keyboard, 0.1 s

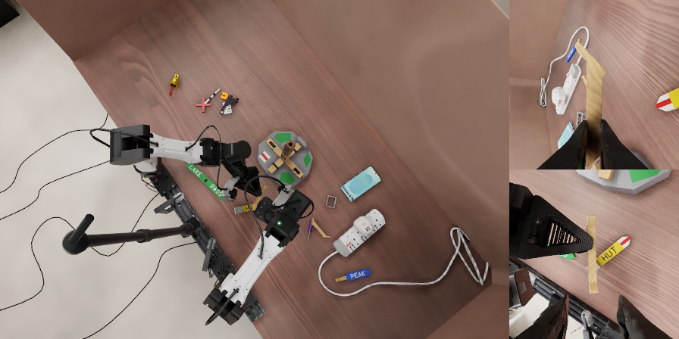R 32 1185 57, -24 92 31, 78 37 -50, 34. L 11 1265 107, 61 43 -67, -54 84 5, 10. Camera 1406, 0 99 15, 100 0 0

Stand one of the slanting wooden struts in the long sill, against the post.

R> a1 f3 j1 x1 L> x10
